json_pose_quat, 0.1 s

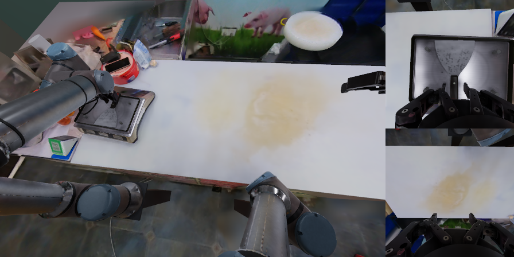R 379 -408 414, 48 1 -88, -1 100 1, 88. L 466 524 130, 2 1 -100, 5 100 1, 51. Camera 78 -10 752, 39 11 -91, 12 -99 -7
{"right": {"position": [0.379, -0.408, 0.414], "rotation": [0.246, -0.003, 0.969, 0.005], "gripper": 0.088}, "left": {"position": [0.466, 0.524, 0.130], "rotation": [0.011, 0.027, 1.000, 0.005], "gripper": 0.051}}

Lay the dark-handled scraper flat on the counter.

{"left": {"position": [0.464, 0.523, 0.118], "rotation": [0.012, 0.027, 1.000, 0.007], "gripper": 0.050}}
